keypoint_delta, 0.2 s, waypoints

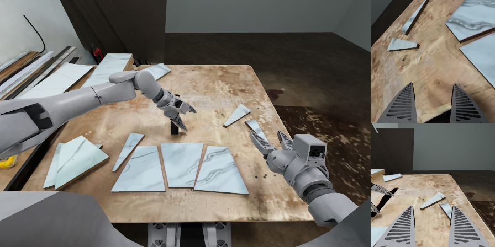R 287 429 325, 2 37 93, 100 0 -2, 90. L 20 569 521, 53 83 19, -45 47 -76, 94. Base. Head 0 48. Camera 635, 0 75 66, 100 0 0

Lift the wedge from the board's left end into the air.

R500500500495500500504500500 L464494491461511504507510481 E500499
